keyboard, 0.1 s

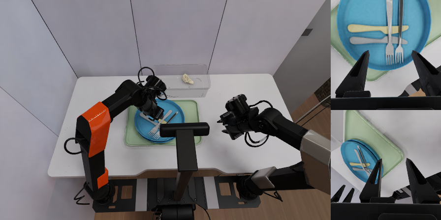R 234 699 372, -25 88 40, 46 48 -75, 39. L -49 687 430, 21 94 29, 81 0 -58, 69. Camera 843, -1 84 55, 100 1 0

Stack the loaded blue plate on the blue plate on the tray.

esc
